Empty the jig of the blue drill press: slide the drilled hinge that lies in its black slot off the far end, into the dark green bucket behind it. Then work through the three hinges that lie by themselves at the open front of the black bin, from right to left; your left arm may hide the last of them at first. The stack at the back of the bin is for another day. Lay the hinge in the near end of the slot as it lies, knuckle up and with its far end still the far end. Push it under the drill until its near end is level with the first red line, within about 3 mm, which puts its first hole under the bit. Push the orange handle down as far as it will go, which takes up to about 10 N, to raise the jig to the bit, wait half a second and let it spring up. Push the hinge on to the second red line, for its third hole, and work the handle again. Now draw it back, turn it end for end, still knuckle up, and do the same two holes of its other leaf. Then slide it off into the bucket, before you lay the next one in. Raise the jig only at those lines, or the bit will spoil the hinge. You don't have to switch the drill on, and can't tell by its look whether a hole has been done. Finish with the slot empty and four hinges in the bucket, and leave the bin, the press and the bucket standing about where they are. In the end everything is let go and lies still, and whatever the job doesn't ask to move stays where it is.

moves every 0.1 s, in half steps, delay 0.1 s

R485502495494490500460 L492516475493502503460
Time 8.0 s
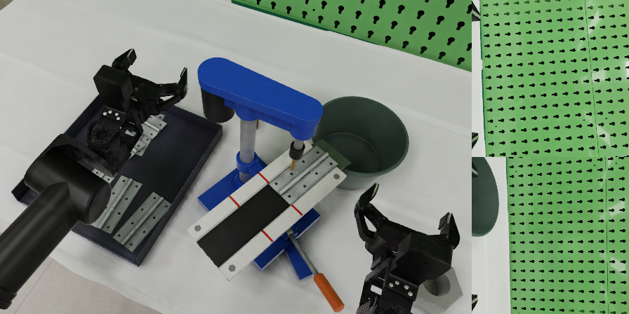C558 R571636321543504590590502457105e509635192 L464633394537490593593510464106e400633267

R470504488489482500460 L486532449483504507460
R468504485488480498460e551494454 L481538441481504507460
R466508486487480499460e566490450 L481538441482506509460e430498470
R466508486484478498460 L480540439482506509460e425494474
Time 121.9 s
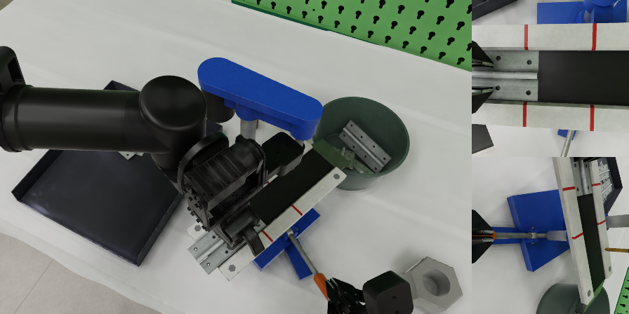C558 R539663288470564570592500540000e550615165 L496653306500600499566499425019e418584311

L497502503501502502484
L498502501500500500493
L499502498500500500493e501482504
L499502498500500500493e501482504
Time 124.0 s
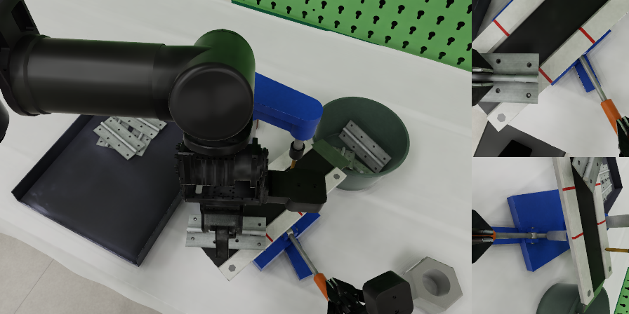C558 R539663288470564570592500539000e550615165 L495647307500600499491499400008e430567311

L497482503503608501493e479378502
L486482503502618506493e474384500
L473484498504620509493e469400497
L464490497505612513493e467422498
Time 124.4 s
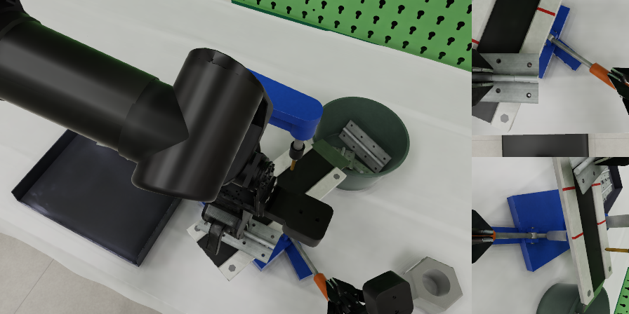C558 R539663288470564570592500539000e550615165 L500646307505600499444502418008e428554311

L467494503504592511493
L481496507501574504493
L491496510503568501493
L493496509503566501493
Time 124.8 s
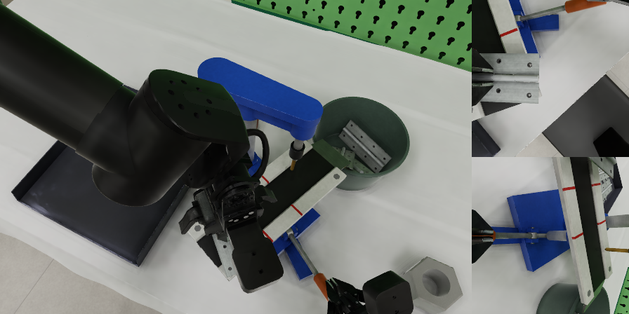C558 R539663288470564570592500539000e550615165 L496645306500600500404500471008e423544311

L494496507501566502493e481510507
L495496509501568502493e484518509
L497500503498566501493
L497498503500566500493
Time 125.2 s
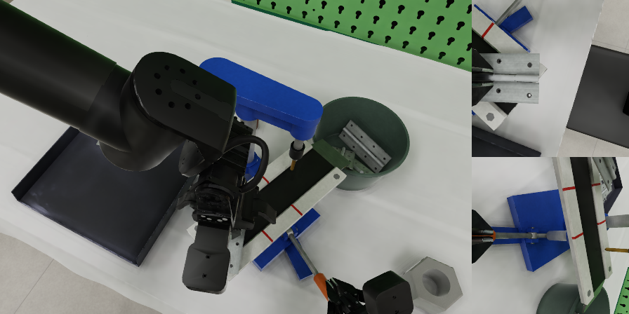C558 R539663288470564570592500539000e550615165 L495645306500600501403500522008e422545312

L500498504500568500493
L499498503501568502493e519522499
L499506503501548502493e513528501
L504512499498526501493
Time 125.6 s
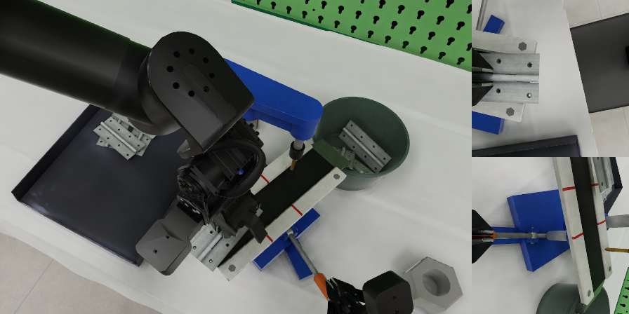C558 R539663288470564570592500539000e550615165 L495645307500600501424500565008e424548312

L501514497500518500493
L502512499502518499493
L502506499500510500493e499520503
L502506499e495524504
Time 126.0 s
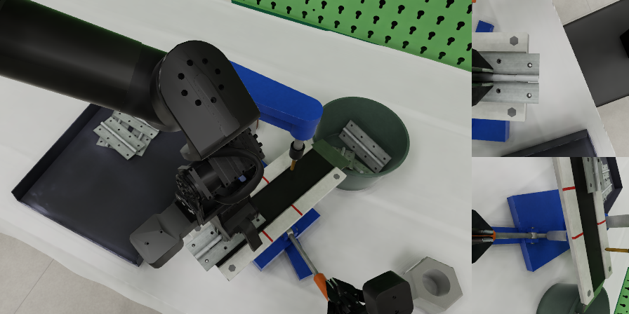C558 R539663288470564570592500539000e550615165 L495648307500600501434500575008e426551312

L499510498
L498506501
hold
L499496503
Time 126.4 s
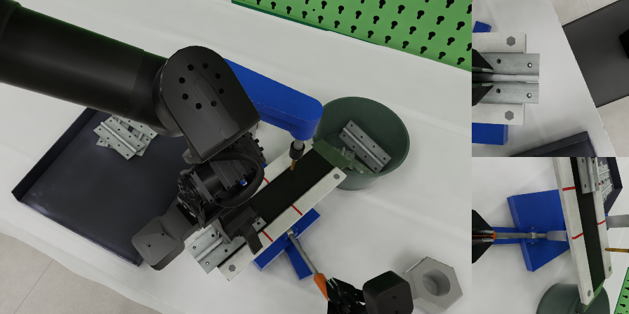C558 R539663288470564570592500539000e550615165 L495650306500600500434500575008e426554312

L499496503
L499496503
L499496503
hold
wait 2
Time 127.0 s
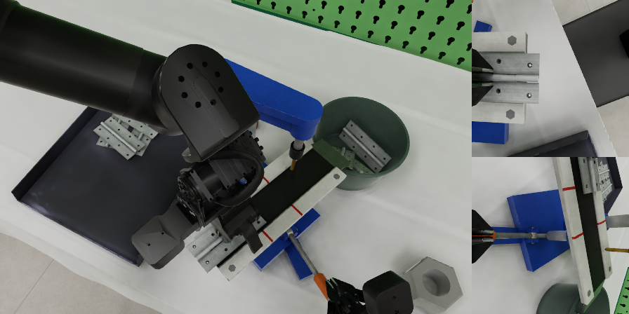C558 R539663288470564570592500539000e550615165 L495649307500600500434500575008e426554312

hold
L504510505
L509520507
L507524501
L501520497
L499512498500500500516e497526503
